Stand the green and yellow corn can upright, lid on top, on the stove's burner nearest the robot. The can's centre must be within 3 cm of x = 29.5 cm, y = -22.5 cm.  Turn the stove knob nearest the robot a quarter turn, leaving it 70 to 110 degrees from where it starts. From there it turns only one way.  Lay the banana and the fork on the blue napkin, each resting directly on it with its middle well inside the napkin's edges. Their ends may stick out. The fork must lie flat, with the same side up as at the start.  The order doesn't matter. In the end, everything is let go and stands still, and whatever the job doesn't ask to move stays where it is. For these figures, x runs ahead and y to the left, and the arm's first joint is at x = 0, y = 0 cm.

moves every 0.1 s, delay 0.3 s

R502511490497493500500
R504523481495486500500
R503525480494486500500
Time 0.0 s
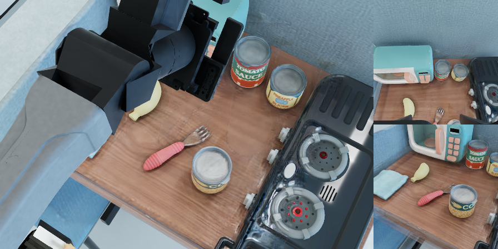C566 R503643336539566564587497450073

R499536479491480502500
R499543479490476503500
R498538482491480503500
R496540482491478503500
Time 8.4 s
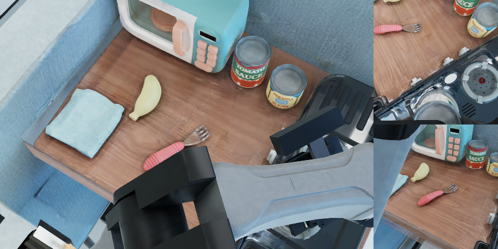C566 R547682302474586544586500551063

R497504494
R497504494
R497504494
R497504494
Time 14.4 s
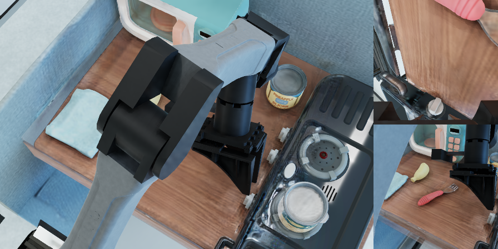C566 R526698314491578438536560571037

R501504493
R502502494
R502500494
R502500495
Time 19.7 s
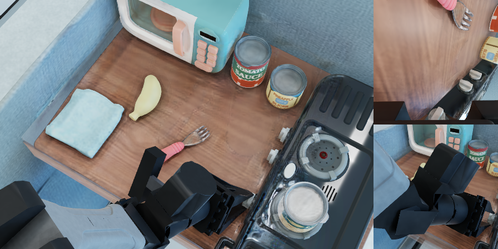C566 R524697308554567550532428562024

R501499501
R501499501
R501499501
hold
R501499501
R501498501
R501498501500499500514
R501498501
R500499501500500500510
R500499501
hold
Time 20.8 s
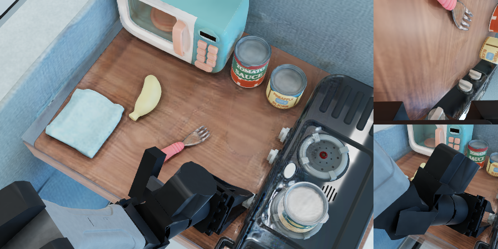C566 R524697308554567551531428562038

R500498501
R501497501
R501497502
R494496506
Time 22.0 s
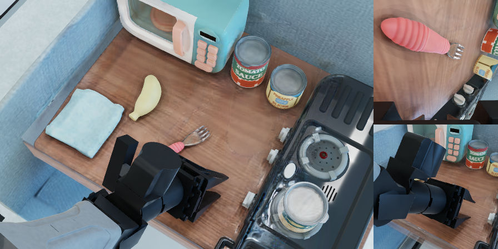C566 R512697312551571549535431563035

R498477510515527508500
R496480510515527509500
R495481511515527509500
R494483512515526509500
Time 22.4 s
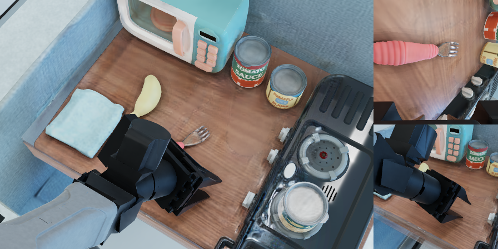C566 R511694312554574540556433549035

R492487512514526510500
R490490512514526511500
R490492513514526511500
R489492515514525511500
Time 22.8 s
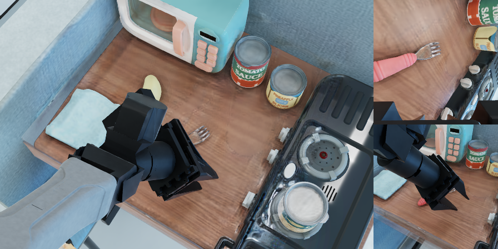C566 R509690313555577533572436527035

R488493516513525511500
R488494516513525511500
R488494517514525510500
R487495517514524511500
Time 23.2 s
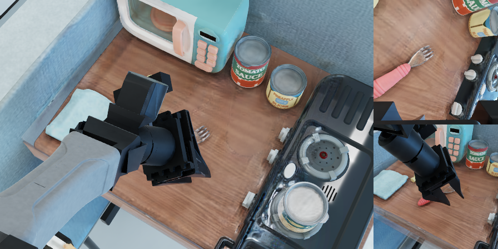C566 R505688314552581526584445503035

R486496517513524511500
R485497518513524512509
R484498519513523513509
R483499520514523513505
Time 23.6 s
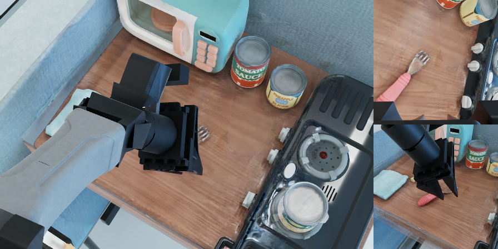C566 R502688315550584520586454477035

R483500520514523514500
R483501519513523514500
R483501519513523515500
R484501518512522514500
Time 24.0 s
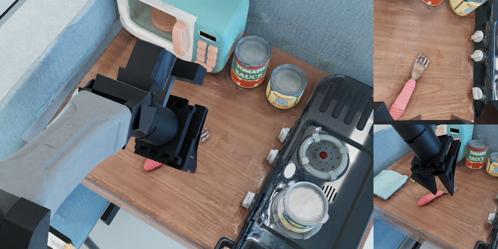C566 R498688317545588516582467454045

R486501517511520512500
R489500515510518511500
R490500514509517510500
R491499514509516510500
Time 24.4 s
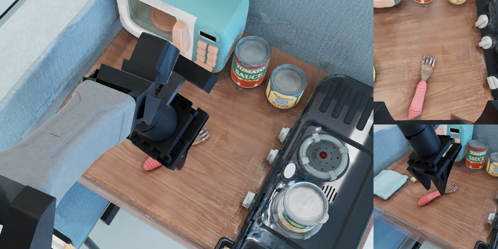C566 R494690319538591516574481435045

R491499514509516510500
R493498513507512508500
R496498511505508506500
R498497510504505504500
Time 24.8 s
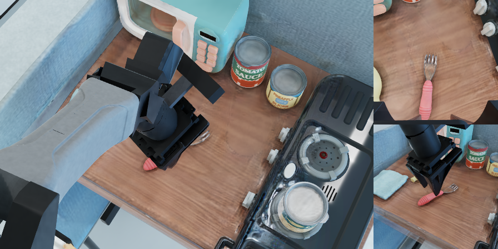C566 R491691320533593516564490424045

R499497508503503503500
R500497508503502502500
R500497508503502502500
R500497506
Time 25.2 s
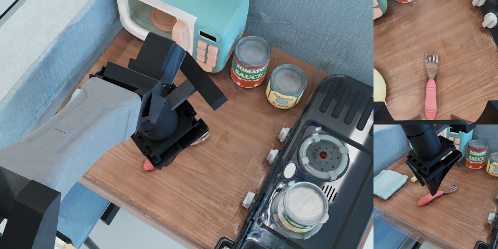C566 R489691321531594516559494420045

R500498504
R500499502
hold
hold
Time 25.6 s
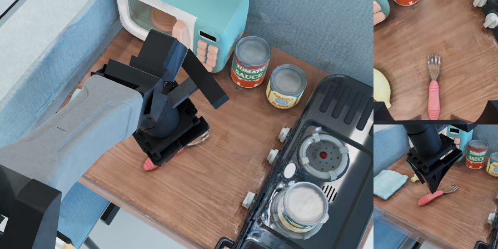C566 R489690322530594518558497419045

hold
R502514501
R504528501
R504535499
R500539490494499502500
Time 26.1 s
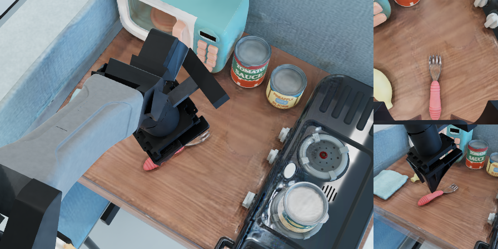C566 R490691324530594519558498419045

R498528490495498502500
R498516492496498501500
R497509491497498501500
R497508491497498500500
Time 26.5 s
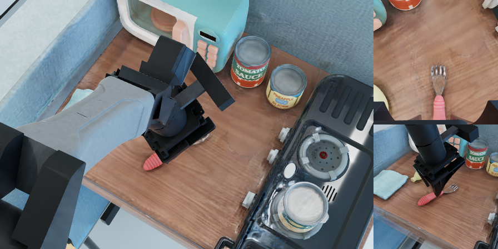C566 R492699327530593520557499418045

R497507492497498500500
R497507492497498500500
R497507492497498500500
R497507492497498500500
R497505493498498500500
R498503496
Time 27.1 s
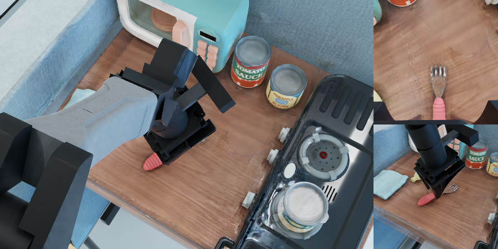C566 R492700326530593519557499418045

R499501499500499500462
R500499501500499500462
R500499501500500500478
R500499501500500500490
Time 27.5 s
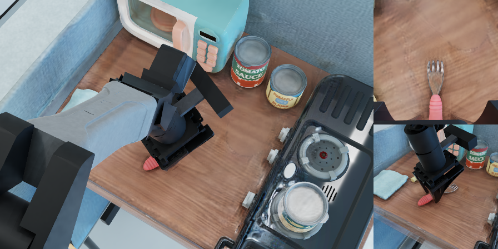C566 R492702324529594518558497419029

R500499501500500500490
R500499501500500500490
R495481502502499499490
R489462503504499498490
R478458511507496498490
R473459526511494497490
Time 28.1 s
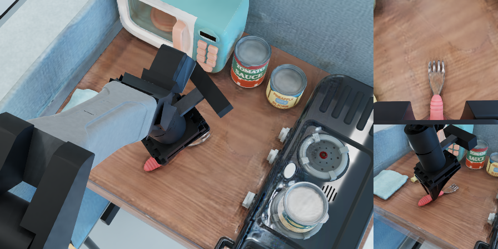C566 R491702324529594517558497419018

R476470524509496498490
R472481520506496499490
R469486521506495500490
R464487525506494500490
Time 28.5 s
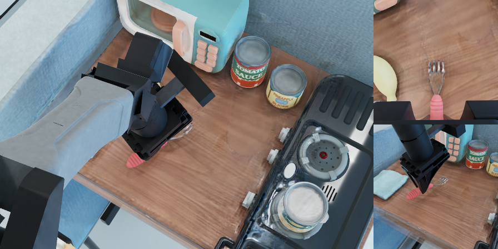C566 R482693325526594520566498424018

R463487526506494500490
R462489526505494500490
R462493525503495501490
R462495524502495501490
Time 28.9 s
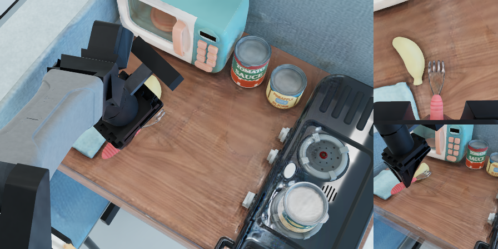C566 R471692330523594525573501432018

R463495523503495501490
R466495522503495501490
R477494518503498500490
R484500515503500500490
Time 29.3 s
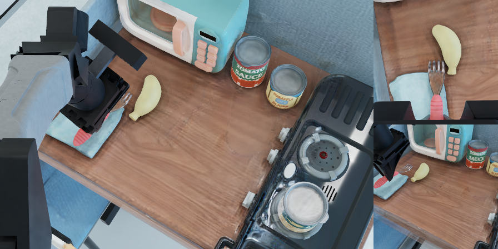C566 R458692336518594528580502441018

R488504512503500500490
R489507511503500500490
R491506508
R494507505
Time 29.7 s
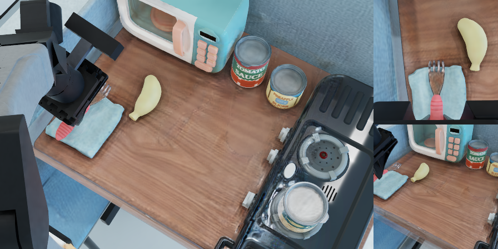C566 R452694339516595529583503444018

R496508503
R498510502
R499510499
R499511499
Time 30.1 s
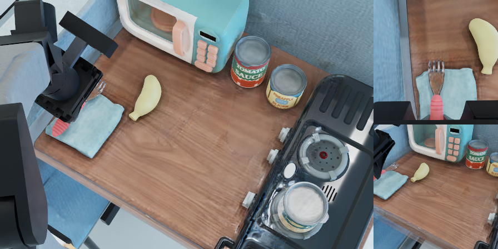C566 R450695341515594531584505445018

R499511500
R499509499
R499506498
R499504498
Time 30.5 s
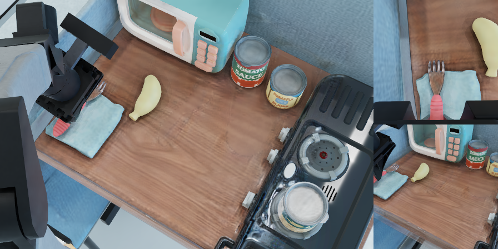C566 R450698342515594531584505445018

R499503499
R499503499
R499503499
R499503499
hold
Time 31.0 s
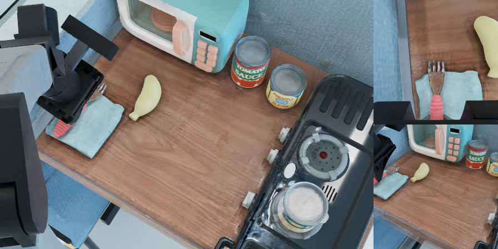C566 R449699342515594531584505445018

hold
hold
hold
R500500499500500500515
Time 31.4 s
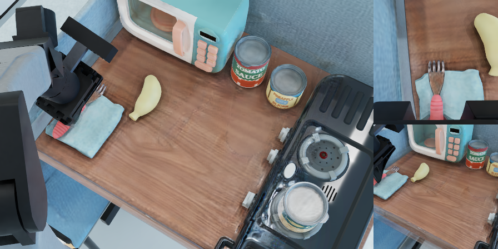C566 R449700341516594530583504444018

R500500499500499500515
R500500500500499500513
hold
hold
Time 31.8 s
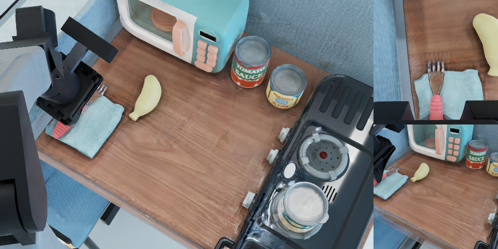C566 R449700341516594530583504444035

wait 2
R499493501502500500500
R499487501504500501500
R499476502505500501500
R499465504506500501500
R505460506507496499500
R511456514509492497500
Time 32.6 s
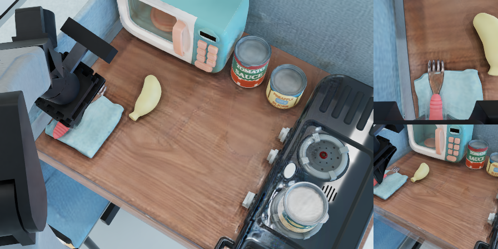C566 R449699341516594531583504444033

R525463517509489496500
R537472517508488495500
R542481514507489495500
R541486514506488495522
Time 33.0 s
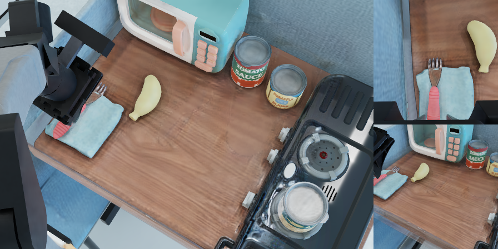C566 R451691341516592534586504449033

R540490513506487496522
R538493510505487496510
R526495505503489498500
R520499502501489498500
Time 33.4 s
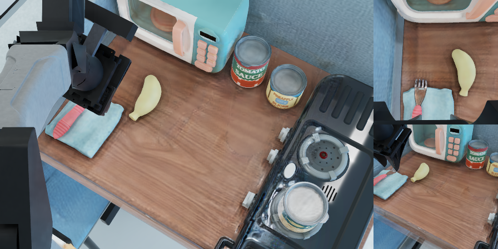C566 R466689345519590540589501455057

R518501503501491499500
R519503503501492499500
R517505501499493500500
R514506499499494500500
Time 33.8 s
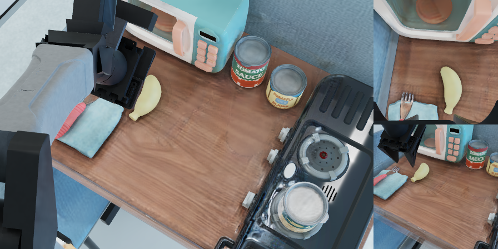C566 R474688348519587545593499463054

R512505500499495500500
R510504501500496500500
R510505500500496501500
R510504501500496501500
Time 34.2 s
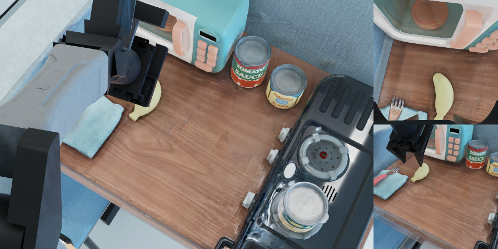C566 R479689349519587546594497467054

R510504499499497501500
R506504499
R504502500
R503500500
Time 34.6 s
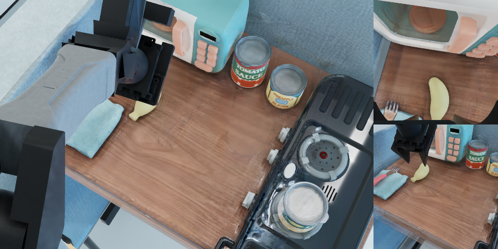C566 R482690349518586547595497470054

R503500501
R503500501
R502500501
R501499501
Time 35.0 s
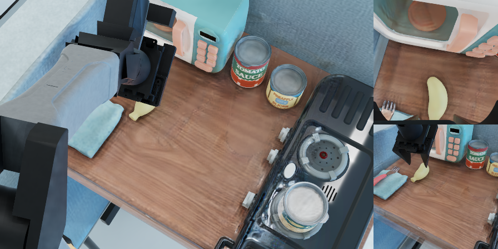C566 R482690349517587546596497471054

R501498502
R501498502
R501498502
R501498502
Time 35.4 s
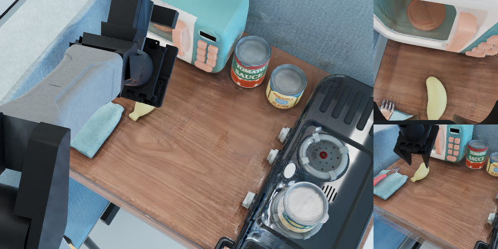C566 R483691349516587546596498471054

R501498502
R501498502
R503511504501502499500
R505524506501503499500
R505532504499503500500
R503537496495503501500
R501528493495503501500
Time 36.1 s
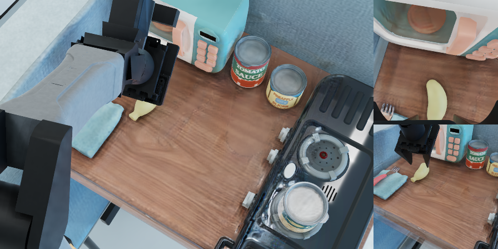C566 R484692353517585551596498471054

R500517493496503501500
R499509493497502500500
R499507493498502500500
R499506493498502500500
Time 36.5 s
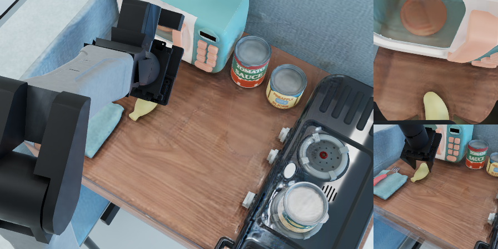C566 R485700355517586548596498470054

R499506493498502500500
R499506493498502500500
R499506493
R499505494
R500503496
R500501498500501500461
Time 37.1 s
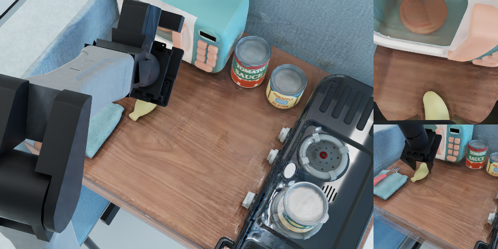C566 R485700354517586548595498470054

R500501499500501500461
R500500500500501500477
R500500500500500500485
R500500500500500500486
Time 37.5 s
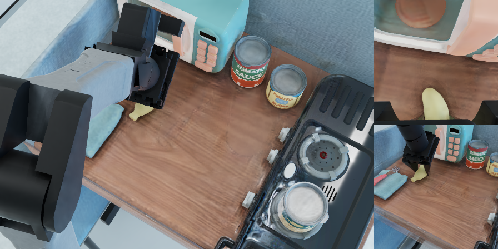C566 R484701353517587547595498469031

R500500500500500500486
R495481495502501499490
R490462491504502499490
R480459485504506499490
R470460490507509498490
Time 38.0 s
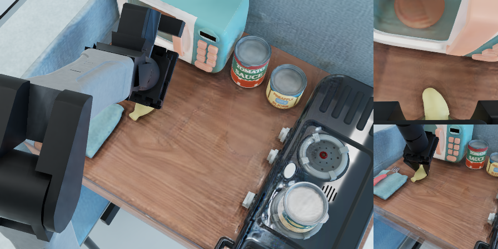C566 R484701352517587546595498468030

R468474489505510499490
R467487484501513500490
R467493483500515501490
R467493485501516501490
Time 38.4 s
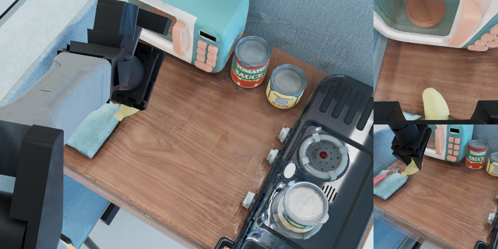C566 R476691347521586547593497463030

R475492490503514500490
R483497494504512500490
R488502495504510500490
R489505494503507500490
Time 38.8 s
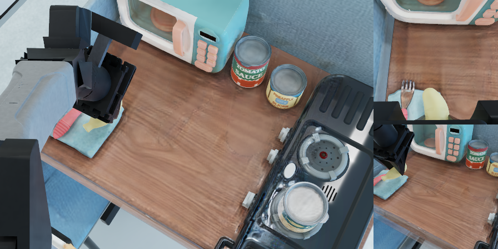C566 R465692340526588540588495453030

R490503497504505500490
R493502501504503500490
R496502503503502500490
R498503504
